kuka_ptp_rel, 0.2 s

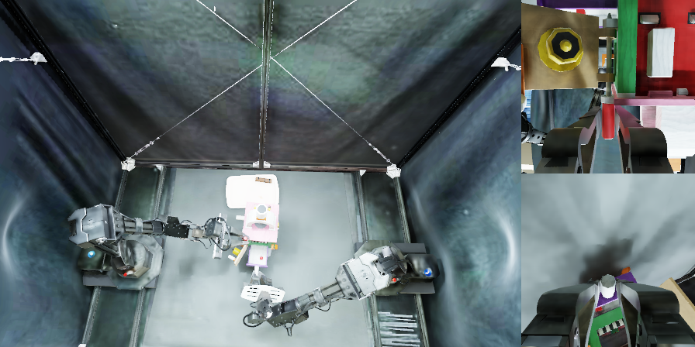R joints 24 32 1 -49 69 -29, -41 7 64, 66 25 -71, 7 92 38, 16. L joints 19 -2 57 31 -50 -17, 59 46 170, -8 -98 -17, 100 -8 0, 9. Camera -212 12 1254, 44 -1 -90, 2 -100 2

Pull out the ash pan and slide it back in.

R: PTP_REL {A1 0.38, A2 0.57, A3 -1.45, A4 0.42, A5 0.84, A6 -0.46}
R: GRIP(0.0)
L: GRIP(0.0)
